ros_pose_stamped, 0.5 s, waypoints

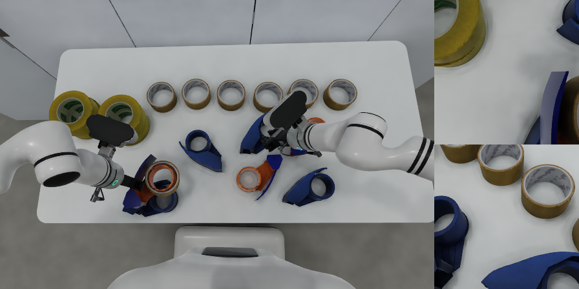R 369 -93 104, 26 34 -90, 68 -73 -7, 15. L 234 262 146, 0 0 -100, -32 -95 0, 6. Camera 159 17 849, 24 4 -97, 1 -100 -4
right_pose: {position: {x: 0.3694, y: -0.0934, z: 0.1036}, orientation: {x: -0.911, y: -0.350, z: -0.189, w: 0.113}}
right_gripper: {position: 0.0148}
left_pose: {position: {x: 0.2341, y: 0.2620, z: 0.1459}, orientation: {x: -0.987, y: 0.161, z: 0.001, w: 0.001}}
left_gripper: {position: 0.0055}

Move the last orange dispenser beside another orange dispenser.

right_pose: {position: {x: 0.2811, y: -0.0608, z: 0.1097}, orientation: {x: -0.808, y: -0.515, z: -0.220, w: 0.182}}
right_gripper: {position: 0.0150}
left_pose: {position: {x: 0.2111, y: 0.1210, z: 0.1047}, orientation: {x: -0.953, y: 0.304, z: 0.000, w: 0.000}}
left_gripper: {position: 0.0000}
